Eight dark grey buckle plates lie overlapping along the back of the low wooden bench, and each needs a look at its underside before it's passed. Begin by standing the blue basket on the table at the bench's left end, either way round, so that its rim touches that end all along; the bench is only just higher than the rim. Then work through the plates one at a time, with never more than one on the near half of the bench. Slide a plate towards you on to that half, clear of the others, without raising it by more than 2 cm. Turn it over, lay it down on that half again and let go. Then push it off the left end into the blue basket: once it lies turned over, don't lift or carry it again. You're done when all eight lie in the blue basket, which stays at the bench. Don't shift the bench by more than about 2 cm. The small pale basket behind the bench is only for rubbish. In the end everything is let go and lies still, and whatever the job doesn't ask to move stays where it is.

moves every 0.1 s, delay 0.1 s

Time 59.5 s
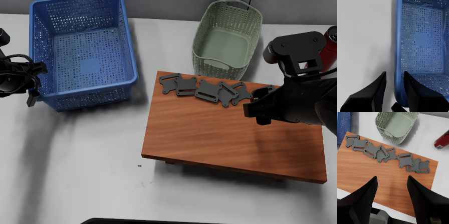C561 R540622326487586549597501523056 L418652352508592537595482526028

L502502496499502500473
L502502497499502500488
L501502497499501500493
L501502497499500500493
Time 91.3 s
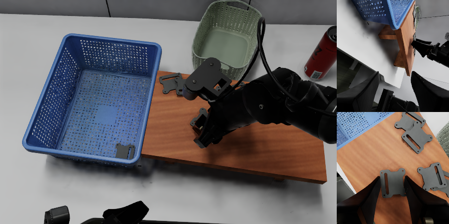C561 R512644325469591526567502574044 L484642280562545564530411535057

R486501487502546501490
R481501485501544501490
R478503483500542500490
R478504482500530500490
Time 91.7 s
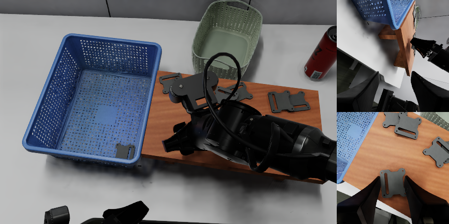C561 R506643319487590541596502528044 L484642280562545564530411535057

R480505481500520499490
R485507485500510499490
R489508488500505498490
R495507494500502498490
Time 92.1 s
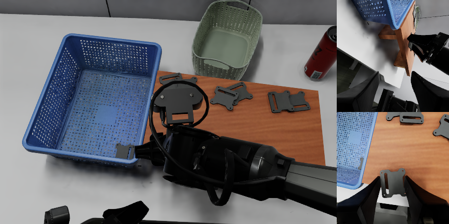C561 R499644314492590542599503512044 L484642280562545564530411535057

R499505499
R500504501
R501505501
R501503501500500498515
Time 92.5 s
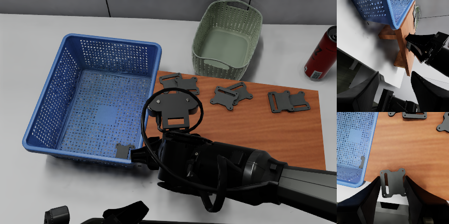C561 R498644313492590542599503511044 L484642280562545564530411535057

R501501501500500498515
R502491501500500498508 L504499514502500499500
R503481501 L507498528503500498500
R518476501496503497460 L512499544505500496500
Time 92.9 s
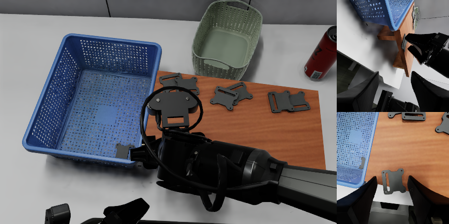C561 R499643313493590543599502511057 L485641283562544565528410534057

R533473501493506497460 L514501553507502496500
R546481502490509497460 L513502546505502496500
R552488503488510498478 L512502534504503497500
R544497501489508498500 L508502518502503499500
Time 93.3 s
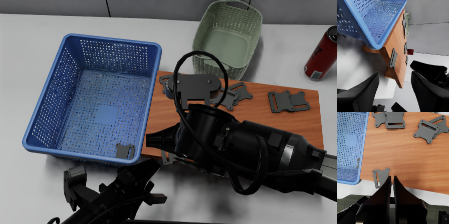C561 R508634314496593537600502504002 L489641300563536569523407528057

R535502499491506497500 L505499508
R520505497494503497500 L503497503
R511505497496502498500 L501498502
R506504498 L501498501
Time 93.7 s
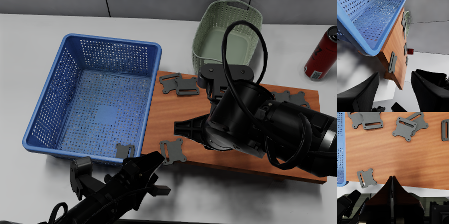C561 R518633314499595530600502497000 L491641303564535568523407527057

R505504498 L500498501
R505504499 L500498501
R505504499
R504503499
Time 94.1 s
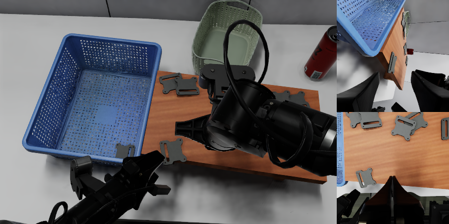C561 R518633314499596529600502497000 L491641303564535568523406527057

R502502499
hold
hold
hold
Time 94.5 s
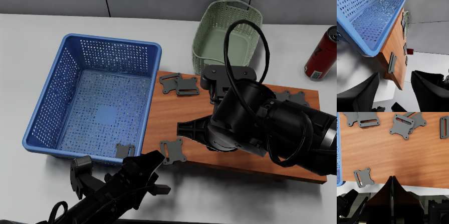C561 R519633313500596528600501497000 L491641303564535568523406527057

L506501505500497499500
L511503510500493498500
L512504513500494498500
L509506513500496499500
L505505508500498500460
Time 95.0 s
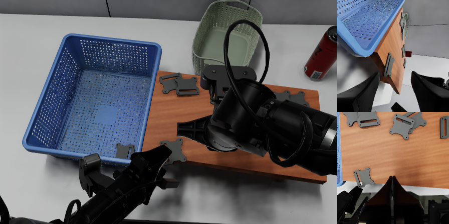C561 R519633313500596528600501497000 L494641306562533571519406527057

L503504504500499501460
L501503501500500501460
L500503501500500501477
L499504501500500502494
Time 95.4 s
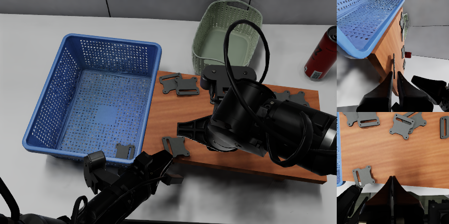C561 R519633313500596528600501497000 L495642308561533572518406527003

L499504500
L501491503503502505500
L503477505506503509500
L506471508518509523499
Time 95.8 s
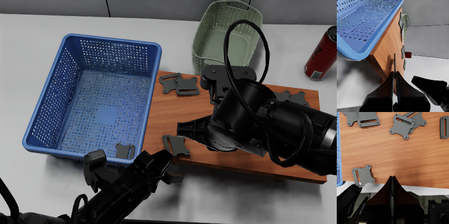C561 R519633313500596528600501497000 L496640308561533572521406525003

L507471509528514535499
L505481507536519546499
L504488504539521551499
L502493502541522553499
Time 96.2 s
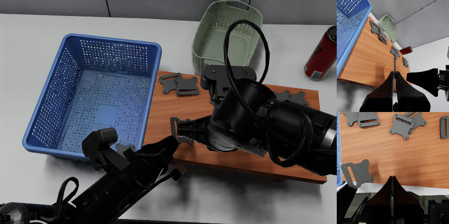C561 R519633313500596528600501497000 L498631311560533573557418490003

L501495501542522553499
L500496500542522553499
L500497499542522552499
L499497499541522552499
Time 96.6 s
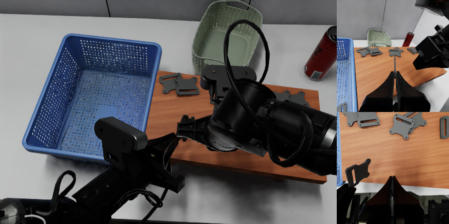C561 R519633313500596528600501497000 L500630312560533573580480444003

L499496499541522552499
L499498498541522552499
L498501497541522551499
L496506494540522550499
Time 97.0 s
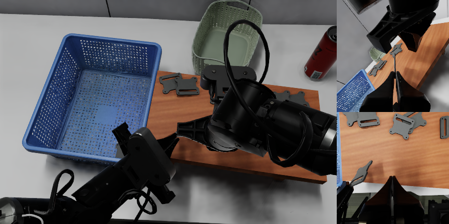C561 R519633313500596528600501497000 L501630311559533574552554434003

L495510491539522549499
L492518490532517540499
L491524490526513532499
L493525492516509521499
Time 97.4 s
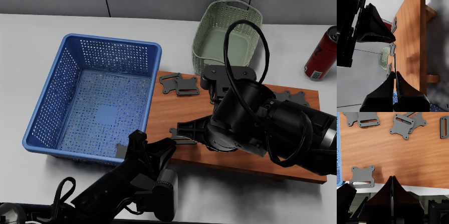C561 R519634313500596528600501497000 L500634308560532573501591459003

L495523493511506513499
R497501497498506501500 L498514495506504506499
R493502494496513501500 L498506497503502502499
R489503492499519502500 L498502497500501500540
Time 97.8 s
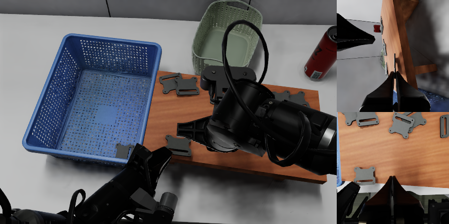C561 R519634313501596527600500494000 L498641307560532574484595472003

R486504491503522502500 L498502497499500500540
R485508491507523502500 L498502497499500500540
R486511494509522501500 L497502497499500500525
R488517495496519504500 L489498491499502500511
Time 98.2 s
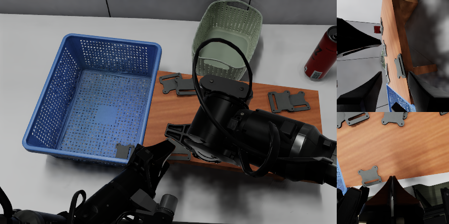C561 R515637309507596527595502470000 L499641306560531573484595473051

R490522496483517508500 L483494484499504500500
R492520497484510508500 L477492481499506499500
R493517498491505506500 L475493481499508500500
R494512501498502503500 L483497487499506501500
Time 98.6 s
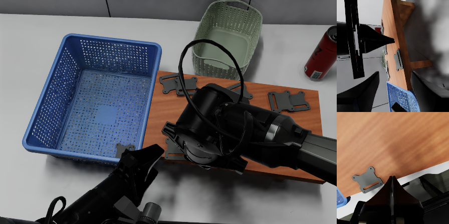C561 R514645307507599513588500453000 L492639302564531571484595473057

R495510501 L493499492500504501500
R497507501 L499500497
R498504501
R497503501
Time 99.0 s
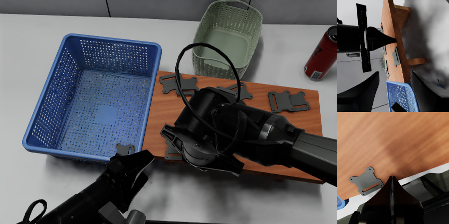C561 R513647307506599512588501452000 L489639299566531568482595473057

R497503501
R497503501
R498503501
R498503501
R498503501
R498503501
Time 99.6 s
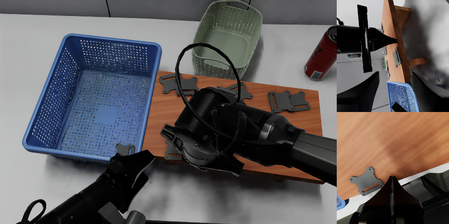C561 R513647307506599512588501452000 L490638299566531568482595474057

R497502501
R498503501
R498503501
R496499501 L499500492494498496500
R495496502 L499499485488495492500
R493496502502500501500 L497500475477489484500
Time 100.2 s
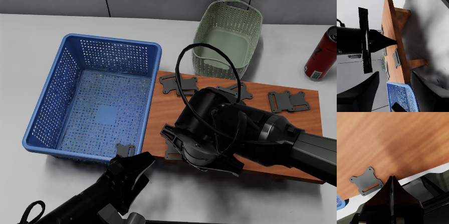C561 R513647307506599512588501452000 L490638297567532567483594472057

R492496503504501501500 L495501469469484477500
R491496503505502501500 L496500472461479468500
R491496503507501501500 L497499479457475462500
R490496504507499502500 L499496485456472458500
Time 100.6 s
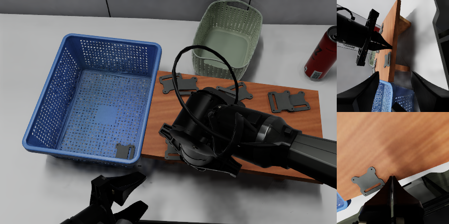C561 R512647307506599514587502450000 L488639288565539565511579440057

R489496504506497502500 L500495487456471456500
R487497507504493501500 L500495489456470455500
R483497509503489501500 L501495490456469455500
R478496512502486501500 L501496492456469455500
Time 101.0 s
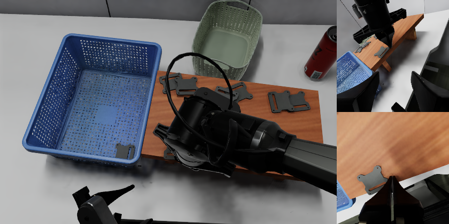C561 R509647309504598519588505454000 L486639283563543564563518425057

R475496514502485501500 L501497493457469455500
R476496512502485501500 L500499494458469456500
R477496510501484501500 L500500495458469456500
R477496508501484501500 L501501496458469456500
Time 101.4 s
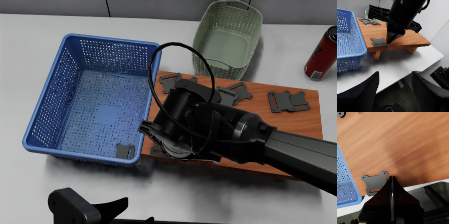C561 R502647313501598520595506468000 L485639281563545563576451458057

R475496508501484501500 L501501497458468456500
R473496507502485500500 L501501499461470459500
R471496507503486500500 L501501500465473462500
R471496506504487500500 L501500500474479471500
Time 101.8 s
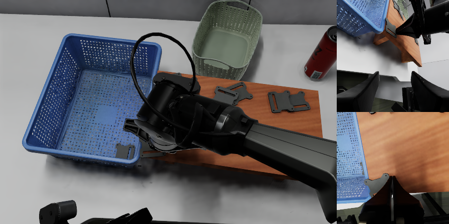C561 R495647316498598521598506482000 L484641280563546563554416507057

R472496505504488500500 L501500500481484478500
R474496506504489501500 L502499501490491488500
R475496506504489501500 L502499501496495494500
R480494505505487501500 L502498501500497498500
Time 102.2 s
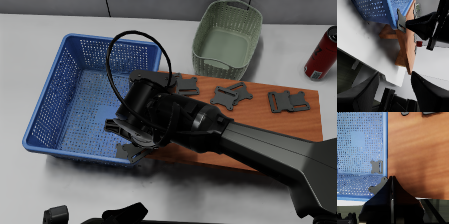C561 R487647319494597523600507493000 L484642280563546563531411534057

R483493504506484501500 L502498501
R487488504506481502500 L502498501
R489484505507480503500 L501498501
R503480516508487502535 L501498501
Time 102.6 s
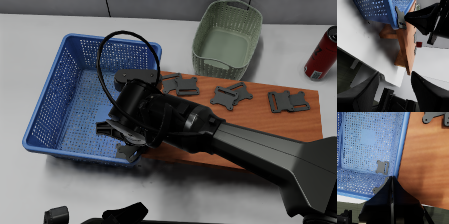C561 R482646321489596526599508513000 L484642280563545563530411534057

R516477526508494502535
R533479541509500501540
R545482552510503500527
R548489554511503499514
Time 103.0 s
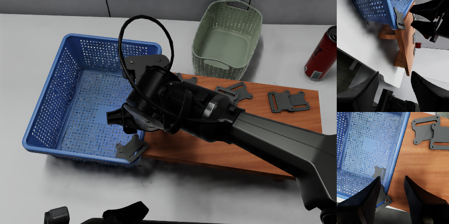C561 R488643329488594531598508516049 L484642280562545564529411534057

R546493553511503499500
R535496541509502499500
R525496531507501499500
R512493518505499500500
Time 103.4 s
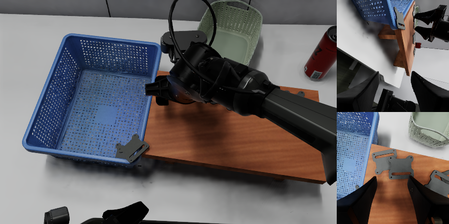C561 R504644344492592539599504511057 L484642280562545564529411534057

R504491509504498500500
R500491504503498500500
R500492502503498500500
R499492502503498500500
